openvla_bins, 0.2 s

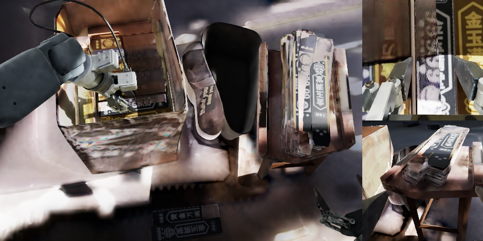R 340 134 850, -29 -74 61, 95 -27 13, 101. L -134 -48 1093, 42 31 85, 14 91 -40, 48. Camera 1215, 0 -40 -92

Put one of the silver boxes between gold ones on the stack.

128 128 128 128 128 128 255 128 129 131 128 128 128 118
